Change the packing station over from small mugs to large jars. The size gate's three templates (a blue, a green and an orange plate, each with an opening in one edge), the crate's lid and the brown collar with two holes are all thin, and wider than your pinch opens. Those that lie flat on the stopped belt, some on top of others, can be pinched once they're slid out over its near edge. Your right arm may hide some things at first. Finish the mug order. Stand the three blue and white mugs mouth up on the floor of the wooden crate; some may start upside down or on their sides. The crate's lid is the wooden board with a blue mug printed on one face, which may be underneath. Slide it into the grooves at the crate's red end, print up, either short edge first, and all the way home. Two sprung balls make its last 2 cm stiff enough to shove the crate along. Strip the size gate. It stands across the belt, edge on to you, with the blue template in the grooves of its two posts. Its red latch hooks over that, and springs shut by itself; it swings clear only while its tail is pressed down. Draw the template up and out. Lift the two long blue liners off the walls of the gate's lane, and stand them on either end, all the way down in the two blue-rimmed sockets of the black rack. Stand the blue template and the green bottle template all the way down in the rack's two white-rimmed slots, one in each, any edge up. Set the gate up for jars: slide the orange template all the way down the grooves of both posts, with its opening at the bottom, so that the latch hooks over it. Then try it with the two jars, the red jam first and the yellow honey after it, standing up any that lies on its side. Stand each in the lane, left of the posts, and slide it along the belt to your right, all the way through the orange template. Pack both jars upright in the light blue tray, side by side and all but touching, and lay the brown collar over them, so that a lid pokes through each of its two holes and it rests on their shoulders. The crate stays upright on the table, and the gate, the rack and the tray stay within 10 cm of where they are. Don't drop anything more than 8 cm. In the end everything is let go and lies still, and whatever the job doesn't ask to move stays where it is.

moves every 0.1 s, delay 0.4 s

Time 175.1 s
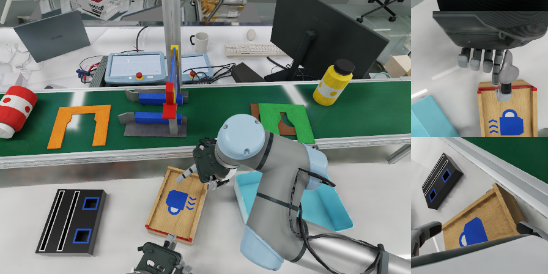C556 R496668331423563497548561563101 L485678283523537590491593464017

R500494502
R500494502
R500495502501501501460
R500496502501501501460
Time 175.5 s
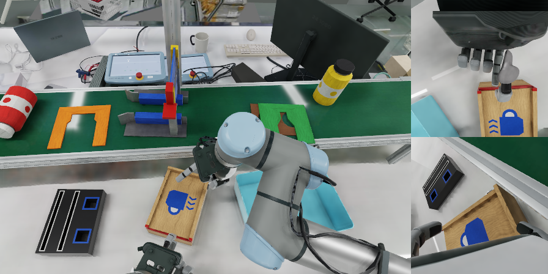C556 R496667331423563497548561563101 L485678283523537590491593464017

R501497502501501501460
R501498502500500500460
R502499502500500500460
R501499502500500500475
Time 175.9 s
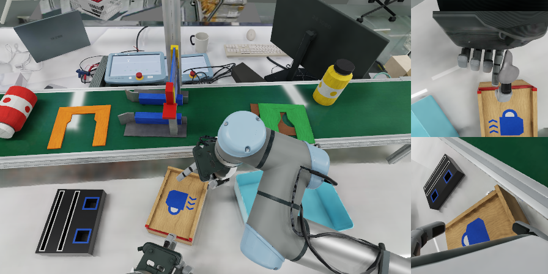C556 R496666331422563498548561563077 L485678283523537590491593464017

R501499502500500500492
hold
hold
hold
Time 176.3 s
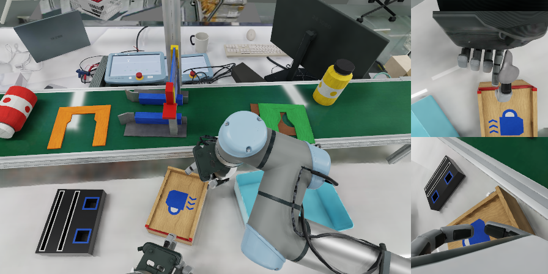C556 R496665331422563498547561563008 L485678283523537590491593464017

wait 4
L499496507500499499500
L493483526501494498500
L484463552502488496500
L473438582504481493500
L459411606506475490500
L465423588505479492500
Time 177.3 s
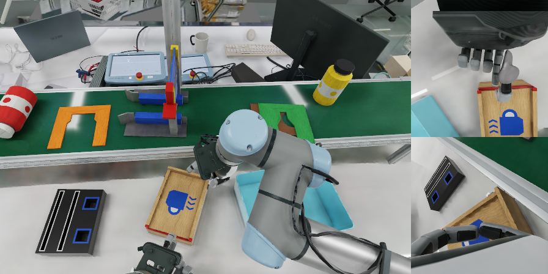C556 R497665331422563498548561563000 L485678284523537590491593464017

L454404596507476490500
L465427569505482492500
L453406578507478490500
L463427557505483492500
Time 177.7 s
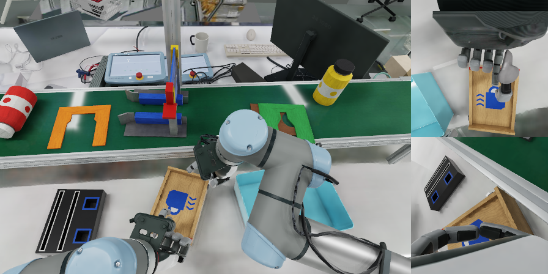C556 R497665331422563498548561563000 L480665301512533593501594466017

L451404566507480490500
L442386567509478488500
L451404553508482490500
L446394550509481489500
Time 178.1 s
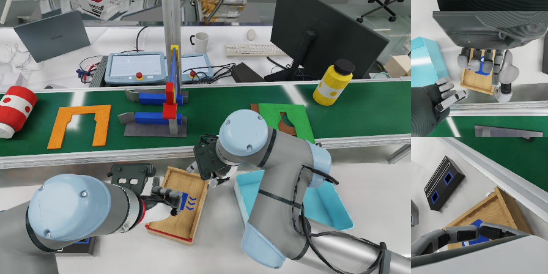C556 R497665331422563498548561563000 L470645321498528596513595472017

L447395541509482489500
L449400534508483490500
L458418524507487491500
L471443515505491494500
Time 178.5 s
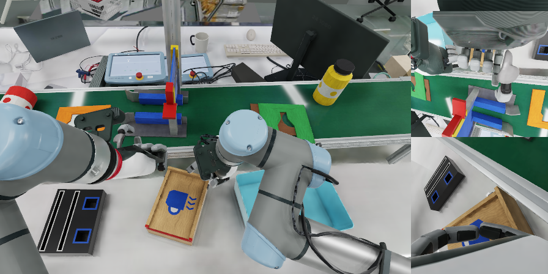C556 R496665331422563498548561563000 L459622336484523596526595481017

L482466508503495496500
L491482504501497498500
L495491502
L498496501
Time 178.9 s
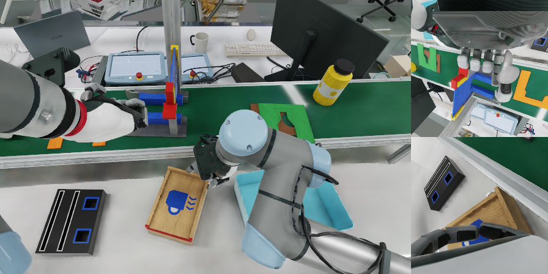C556 R496665331422563498548561563000 L447599345473519594535593492017

L498498500
hold
hold
hold
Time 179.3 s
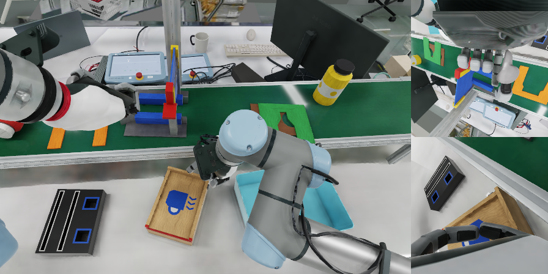C556 R496665331422563498548561563000 L444593347470518594538592494017

hold
L502500501
L505501505500498497500
L510501510500496494500
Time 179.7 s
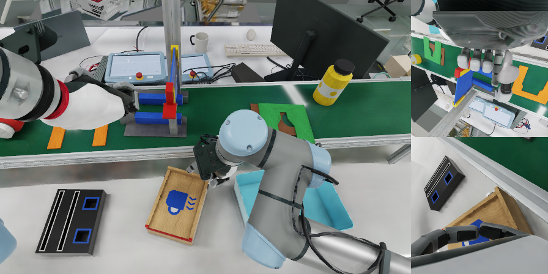C556 R496665331422563498548561563000 L444592347470518594538592495018

L517501517500494489500
L523502524500491484500
L529503530499489480500
L535504535498487476500
L539506539496486473500
L542508542494485470500
L544510543493484468500
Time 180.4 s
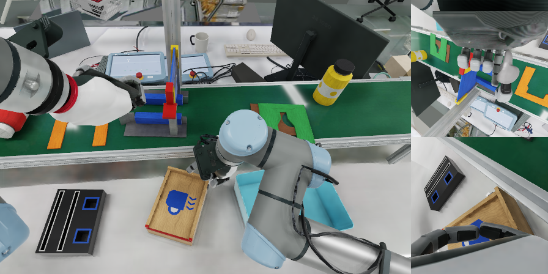C556 R496665331422563498548561563000 L448592351466522592547588497018

L545512543491485466500
L545513542489485465500
L544515540487487465500
L541515537486488466500
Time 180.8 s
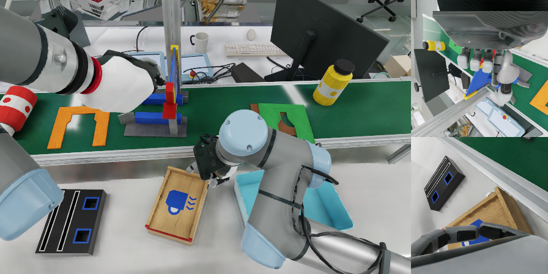C556 R496665331422563498548561563000 L456594359462531587564577500018

L538516533485489467500
L534516528484491468500
L530516524483492470500
L526516519483494473500
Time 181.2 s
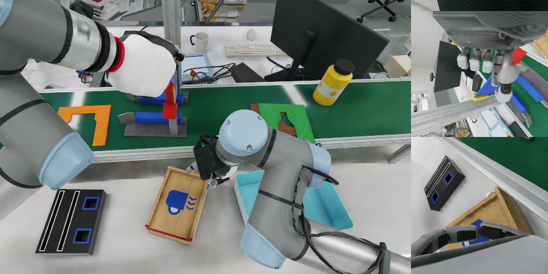C556 R496665331422563498548561563000 L467597369463550578583556504018

L522515515484496475500
L517514511485497478500
L513513508486498481500
L509511505488498485500
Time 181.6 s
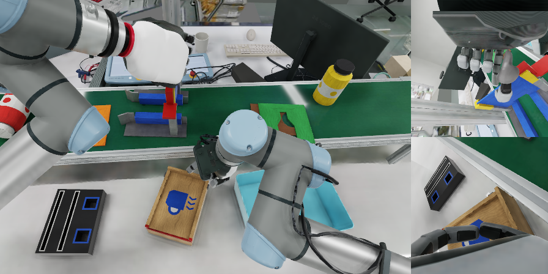C556 R496665331422563498548561563000 L476600376473568568595532506018

L506509503490499488500
L504506502493499492500
L503504501495500495500
L502502501497500497500
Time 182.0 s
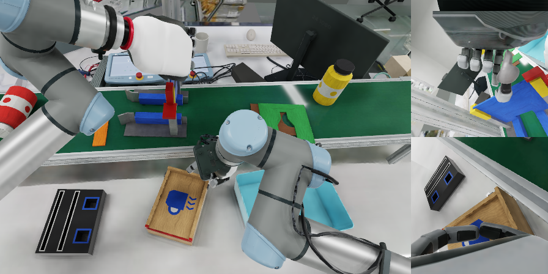C556 R496665331422563498548561563000 L480604379485581557599514506018

hold
hold
hold
hold
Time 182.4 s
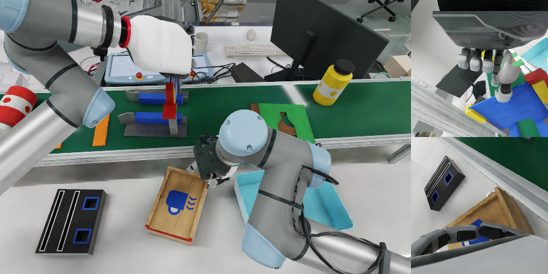C556 R496665331422563498548561563000 L482606380491586551600507506018

hold
hold
hold
R498491499503501500500
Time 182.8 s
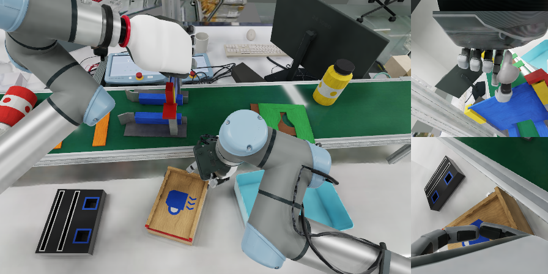C556 R496665331422563498548561563000 L482606380492586550600506506018

R491466498509502500500
R485431497519503502500
R482394494527505504500
R486367493533506506500
R491390494527505505500
R498390494525505507500
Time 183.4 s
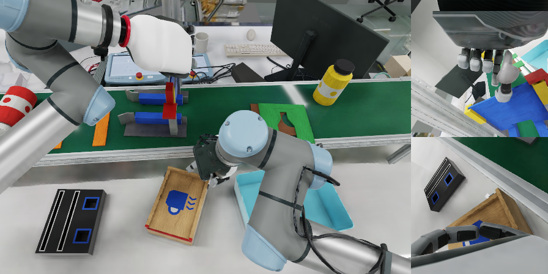C556 R495661331422563502548558565000 L482606380492586550600506506018

R502412495520504506500
R503437496514503505500
R502460497509502503500
R501478498505501502500
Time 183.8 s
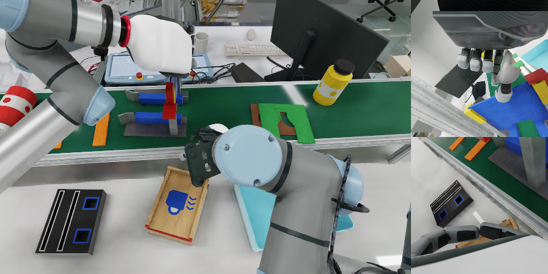C556 R492636330421558518549544575000 L482606380492586550600506506018

R501489499
R500495499
R500498499
hold
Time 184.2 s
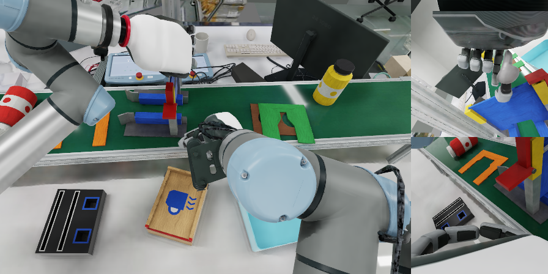C556 R492619329419552527550536579000 L482606380492586550600506506018

hold
hold
hold
R496501507503499499500
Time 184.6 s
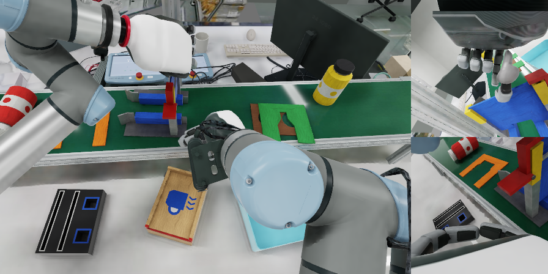C556 R493617329419551528550535579000 L482606380492586550600506506018

R486499523510497496500
R475497542519494493500
R467495558527492490500
R464492562531492489500
R470492554528494490500
R479494538520496492500
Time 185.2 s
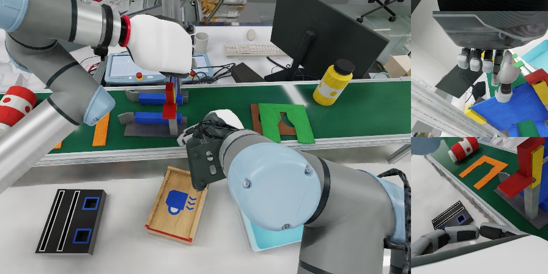C556 R491617331419551529549532581000 L482606380492586550600506506018

R488496523512498495500
R493498512506499497500
R497499506503499499500
R498499503
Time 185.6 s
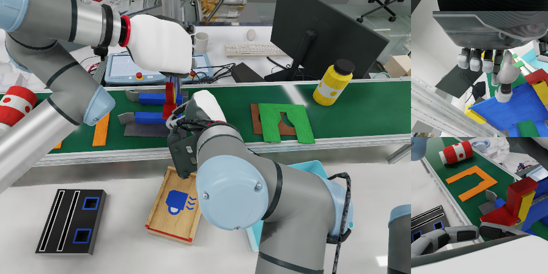C556 R484615345421550536546509589000 L482606380492586550600506506018

hold
hold
hold
hold
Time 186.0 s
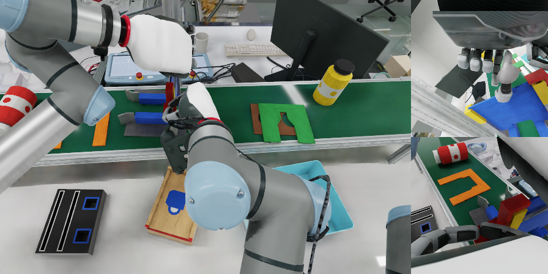C556 R482614349422550539545500589000 L482606380492586550600506506018

hold
hold
hold
hold
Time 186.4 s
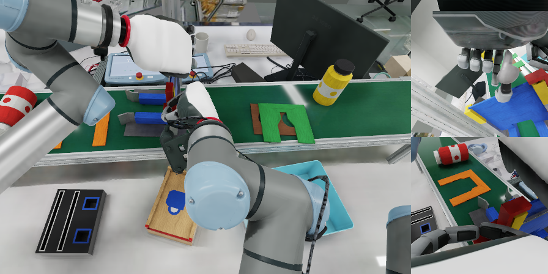C556 R481614349422550538544500590000 L482606380492586550600506506018

R500504502 L499506503
R500508504 L499511505
R499510505 L499513507
R499512506 L499516509
R499512506 L498517510
R499511505 L498517510
R499510504 L498515509
R499510502 L499514508
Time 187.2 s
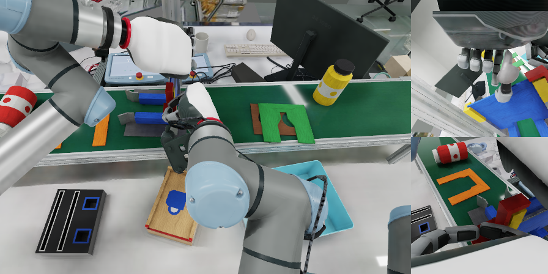C556 R482616350422550538544500590000 L482608381492586550600506506018

R499510501 L499511507
R500510500 L500509505
R499510500 L500506504
R499510499 L501503502
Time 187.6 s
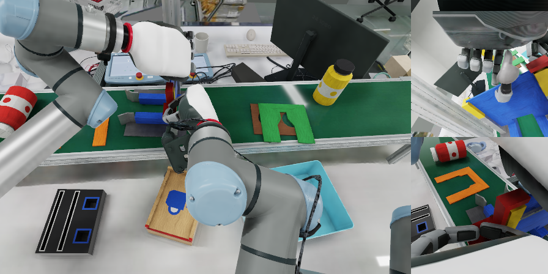C556 R482619351422550538544500590000 L481612383492586550600506506018

R499511499
R499512498
R499511498
R499511497
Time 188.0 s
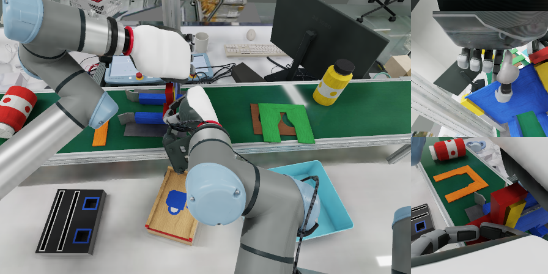C556 R482621352422549539544500590000 L481614385492586550600506506018

R500510497 L501499500500501500479
R500500500500500500500 L500500500500500500479
L500500500500500500492
hold
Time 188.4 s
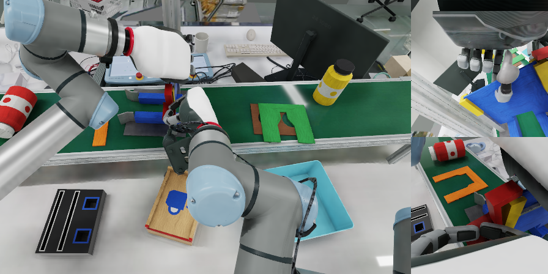C556 R482621352422549539544500590000 L481615385492586550600506506018

hold
hold
hold
hold
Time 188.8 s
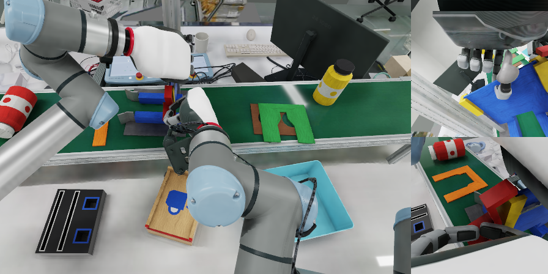C556 R482621352422549539545500590000 L481615385492586550600506506003

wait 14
R500500498
R500500496
R500500494
R500500493
R500500493
R501500494
R501501494
R501501494
R501501494
R501501495
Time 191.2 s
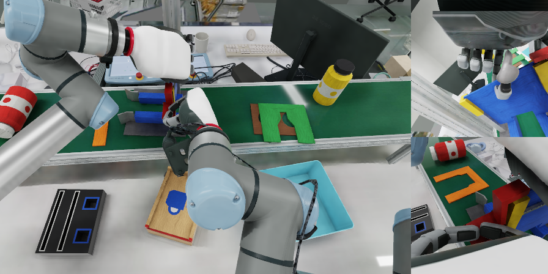C556 R481621351422548539544500590000 L481615385492586550600506506003

R501502496
R501503497
R501504498
R501504499
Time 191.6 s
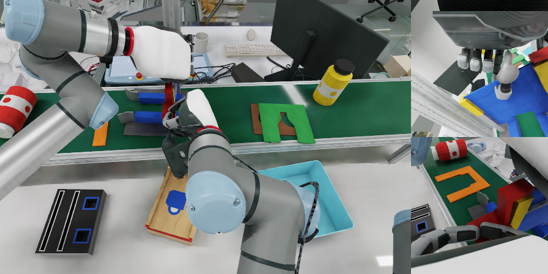C556 R481621350422548539544500590000 L481615385492586550600506506003

R501505499
R501505499
R501506499
R501506499
R501505499
R501505499
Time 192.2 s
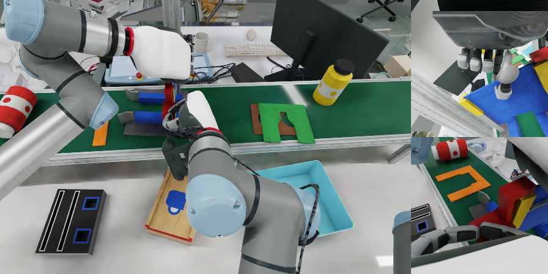C556 R481621349422548539544500590000 L481615385492586550600506506003

R501504500
R501503500
R500502500
hold
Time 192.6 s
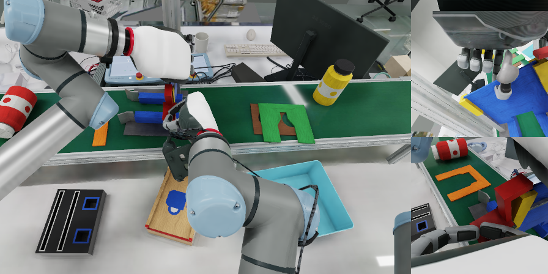C556 R481622349422548539544500590000 L481615385492586550600506506003

hold
hold
hold
hold
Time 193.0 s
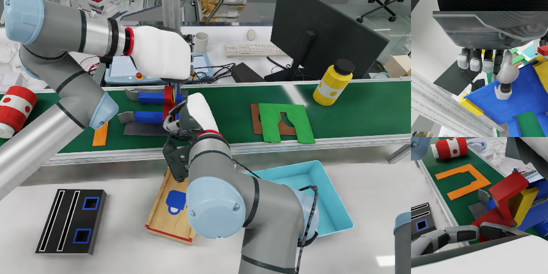C556 R482623349422549539544500590000 L481615385492586550600506506003

L500497500
L500495500
L500492500
L500489500
L500486500
L501484500
L501481500
L501477500
L501477500
L501475500
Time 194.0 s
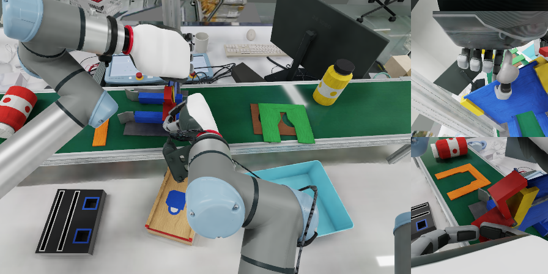C556 R482623349422549539545500590000 L481614385491586550600506506003

L502474500
L502472499
L502471499
L501471499
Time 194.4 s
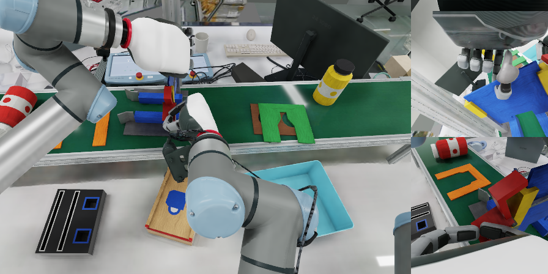C556 R482623349422549539544500590000 L481610385491586550600506506003

L501477500
L501477500
L501476500
L501474500
